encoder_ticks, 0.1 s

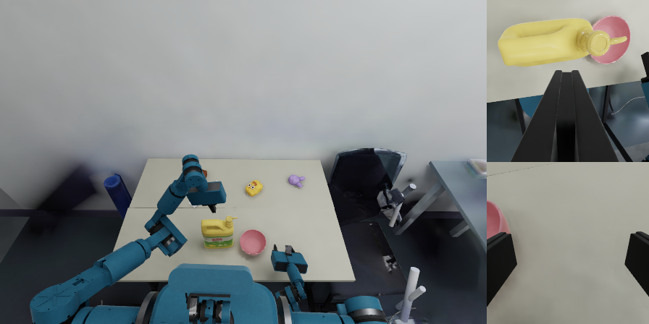R joints 85 -99 56 114 -33 -64 -146, 416 -262 79, 81 7 -59, -1 -99 -14, 72. L joints -146 -115 127 -91 -39 133 -72, 466 63 327, 0 -21 -98, -1 -98 21, 0. Camera -121 -49 1255, 68 -1 -73, 2 -100 3
3013,916,2681,3342,1672,1316,387,72,385,741,3497,1013,1609,3558,1230,0

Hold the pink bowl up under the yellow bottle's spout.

3081,872,2607,3336,1654,1195,416,72,385,741,3497,1013,1609,3558,1230,0
